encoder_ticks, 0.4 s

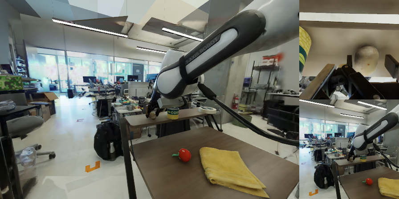R joints 21 71 -10 -53 4 153 12, 865 235 150, 48 5 -88, -10 99 0, 58. Camera 364 476 340, 90 -40 -18, -40 -92 3
2290,2857,1933,1442,2088,3784,2184,58

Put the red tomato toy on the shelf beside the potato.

2305,2679,1939,1200,2092,3803,2157,59
